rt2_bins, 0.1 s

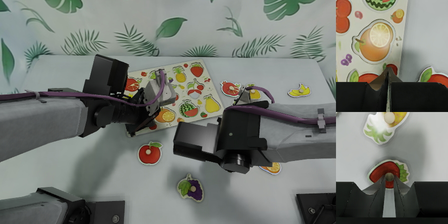R 149 -38 23, 45 -28 -85, -50 -87 2, 11. L 232 142 25, 22 -68 -70, -95 -33 2, 0. Camera 12 114 512, 46 -3 -89, -3 -100 2

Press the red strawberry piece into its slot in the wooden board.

0 129 130 136 134 126 128 255 128 128 128 128 127 128 255
